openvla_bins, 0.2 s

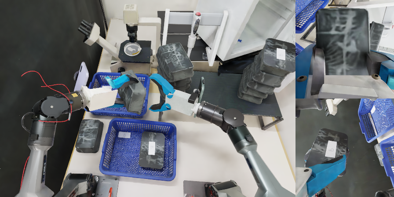R 7 -20 665, -83 -33 44, 4 77 64, 126. L -78 -26 687, 63 -27 73, 27 -81 -53, 94. Camera 915, 0 -53 -85

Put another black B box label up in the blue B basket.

126 123 125 117 119 140 255 134 123 126 124 136 123 159
